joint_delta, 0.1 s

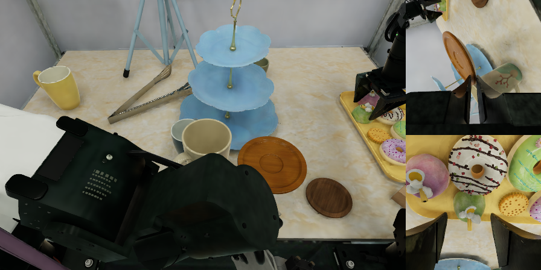R joints -15 114 86 -59 9 68, 372 -399 41, 1 -16 -99, -99 -11 1, 68. L joints -99 78 48 -17 -36 62, 74 -42 156, 48 -66 -58, -32 49 -81, 8. Camera -126 15 477, 68 2 -74, 1 -100 -2

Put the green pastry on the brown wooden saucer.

R499508471537501497499 L500500500500501500492
